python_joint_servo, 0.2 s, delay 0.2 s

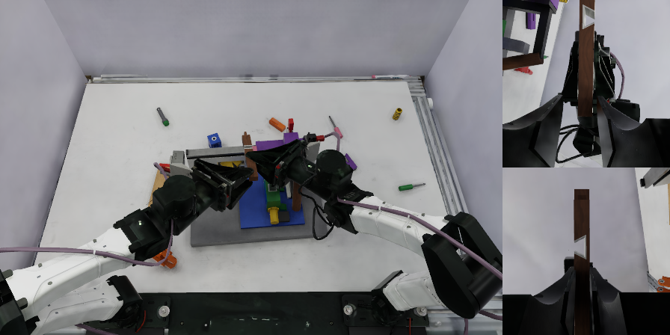R joints 37 79 36 37 -15 99, 291 3 242, 62 78 -9, -20 4 -98, 14. L joints -51 57 35 8 -12 -96, 236 23 248, 77 -60 -24, 22 -10 97, 35. Camera -168 9 954, 52 0 -86, -1 -100 0
right.servo_j([0.640, 1.380, 0.626, 0.653, -0.268, 1.724])
right.gripper.move(0.014)
left.servo_j([-0.888, 1.003, 0.606, 0.147, -0.208, -1.678])
left.gripper.move(0.035)

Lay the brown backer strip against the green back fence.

right.gripper.move(0.000)
left.servo_j([-0.893, 1.003, 0.603, 0.176, -0.214, -1.670])
